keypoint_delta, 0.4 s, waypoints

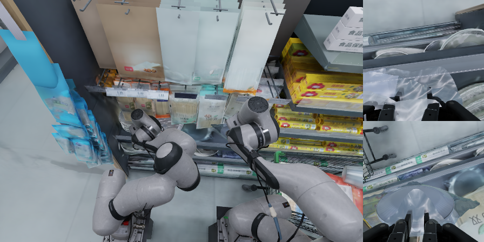R 319 845 501, 10 96 26, -92 0 39, 22. L -195 1160 653, 4 98 21, -98 0 22, 39. Camera 1196, 2 83 55, 100 -3 0

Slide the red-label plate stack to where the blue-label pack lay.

R441503523477497518515497498 L496450485506501498497500500
